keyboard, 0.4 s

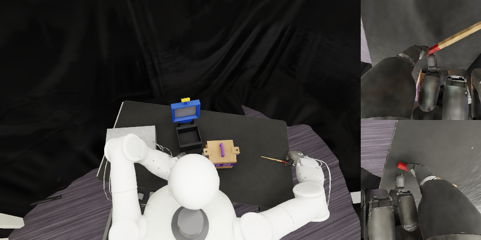R 673 1226 375, 0 100 0, -43 0 -90, 18, tips -39 -85 200, -38 -111 199, -23 -72 106, -6 -78 95, 15 -80 89. L 37 1188 321, 0 100 0, 58 0 81, 4, tips -39 92 193, -38 105 194, -18 76 104, 0 81 93, 21 83 87. Camera 1243, 0 88 48, 100 0 0

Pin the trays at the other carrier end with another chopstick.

R> a1 f4 x6 thumb 2 -4 -2 index 1 4 -2 L> x4
